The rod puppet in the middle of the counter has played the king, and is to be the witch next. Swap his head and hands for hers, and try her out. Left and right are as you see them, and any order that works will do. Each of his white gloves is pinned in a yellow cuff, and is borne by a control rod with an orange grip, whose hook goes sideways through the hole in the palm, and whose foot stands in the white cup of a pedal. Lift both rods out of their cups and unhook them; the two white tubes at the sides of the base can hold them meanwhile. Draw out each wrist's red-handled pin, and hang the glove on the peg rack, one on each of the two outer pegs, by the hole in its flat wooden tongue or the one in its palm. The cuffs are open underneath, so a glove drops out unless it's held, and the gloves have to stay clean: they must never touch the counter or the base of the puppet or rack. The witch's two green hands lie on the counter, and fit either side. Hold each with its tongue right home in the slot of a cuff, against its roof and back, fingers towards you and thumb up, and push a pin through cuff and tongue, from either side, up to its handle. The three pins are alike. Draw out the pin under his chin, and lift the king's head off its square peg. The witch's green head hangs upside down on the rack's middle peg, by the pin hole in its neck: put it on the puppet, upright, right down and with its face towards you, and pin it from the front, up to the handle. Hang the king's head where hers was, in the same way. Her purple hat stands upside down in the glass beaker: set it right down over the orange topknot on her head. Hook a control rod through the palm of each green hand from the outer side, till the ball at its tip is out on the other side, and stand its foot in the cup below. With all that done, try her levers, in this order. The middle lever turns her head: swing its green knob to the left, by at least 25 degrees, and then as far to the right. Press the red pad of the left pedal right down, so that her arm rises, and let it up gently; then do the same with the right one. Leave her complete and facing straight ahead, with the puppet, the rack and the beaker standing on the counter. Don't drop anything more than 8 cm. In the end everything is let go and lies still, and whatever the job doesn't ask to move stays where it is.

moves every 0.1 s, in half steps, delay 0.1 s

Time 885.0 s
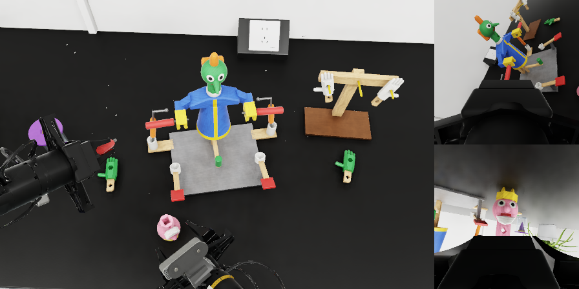C561 R486682301446545572423509437070 L460642330562543565532562429013

R504526504492510505500
R502518502496506504500
R502516502498504502500
R500516502498502500500
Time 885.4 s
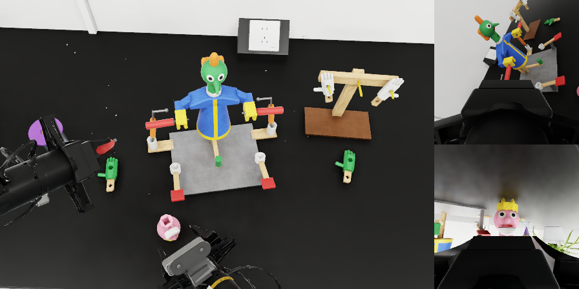C561 R487686301449547572420504440070 L460642330562543565532562429013

R498516502498502500500
R498518504
R498514504498502500500
R498506502
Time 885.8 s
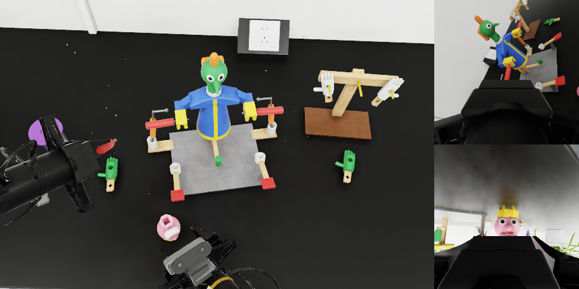C561 R487690301451549572419502442070 L460642330562543565532562429013

hold
R496498502
R496498502
R496498502
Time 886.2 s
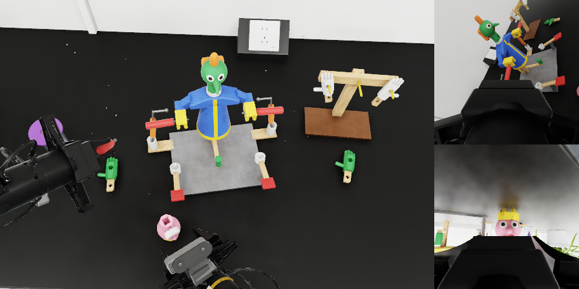C561 R488690301451550572418502443070 L460642330562543565532562429013

R496498502
R496496502
R496494502
R496494500
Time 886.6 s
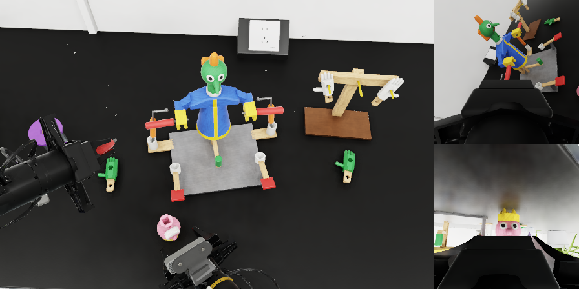C561 R488691301451550572418502443070 L460642330562543565532562429013

R496496500
R498496500
hold
hold
